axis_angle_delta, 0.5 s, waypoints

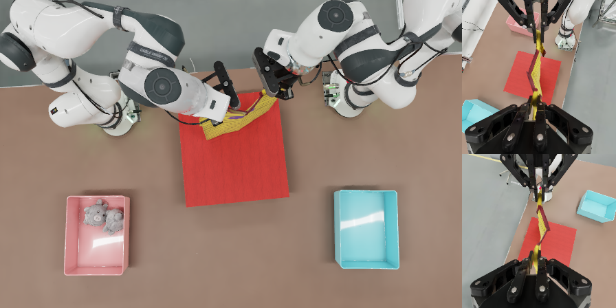R 104 -62 560, -10 26 -96, 95 32 -1, 12. L 61 97 554, 11 -28 -95, -95 -30 -2, 11. Camera 336 -38 1519, -9 1 -100, 8 100 0

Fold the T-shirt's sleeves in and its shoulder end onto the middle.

right position: -9.9 -3.3 0.9; rotation: 0.03 -0.04 -1.00 14.5; gripper: 0.0
left position: -7.0 -1.3 1.3; rotation: 0.08 0.09 -0.99 12.8; gripper: 0.0
